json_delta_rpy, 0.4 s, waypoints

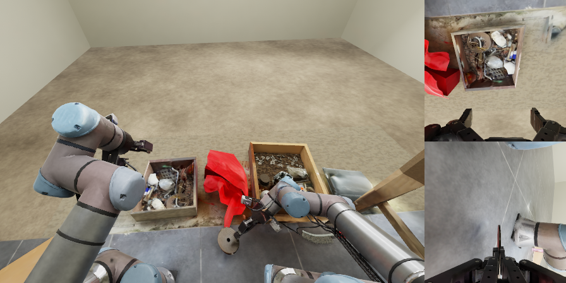R 185 -21 114, -46 68 -57, -33 47 82, 4. L 375 370 423, 48 1 -88, -3 100 0, 87. Camera -47 60 922, 69 4 -72, 4 -100 -2

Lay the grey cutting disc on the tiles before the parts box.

{"right": {"position": {"x": 0.0, "y": 0.0, "z": -35.3}, "rotation": {"roll": -0.1, "pitch": 0.3, "yaw": -0.1}, "grip": 0.00}}
